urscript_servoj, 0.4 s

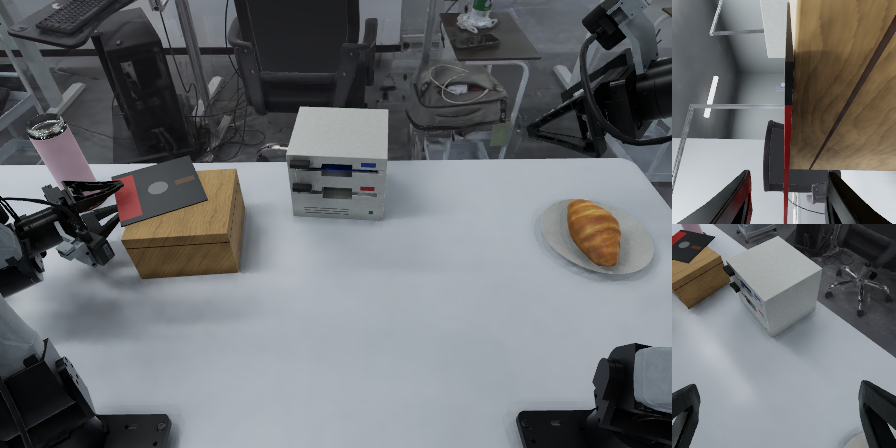R joints -16 66 69 -61 -49 -49, 275 -256 288, 54 63 -55, 75 -66 -2, 96. L joints 36 121 34 77 86 99, 351 358 95, 64 -77 -1, -2 0 -100, 44. Camera -178 0 563, 70 1 -71, 0 -100 -2
servoj([-0.2778, 1.1471, 1.2111, -1.0686, -0.8604, -0.8512]) # right
rq_move(5) # right
servoj([0.6253, 2.1042, 0.5916, 1.3376, 1.5038, 1.7363]) # left
rq_move(141) # left

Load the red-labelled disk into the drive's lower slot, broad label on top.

servoj([-0.2778, 1.1471, 1.2108, -1.0686, -0.8604, -0.8480]) # right
rq_move(4) # right
servoj([0.6253, 2.1049, 0.5915, 1.3419, 1.5038, 1.7331]) # left
rq_move(255) # left
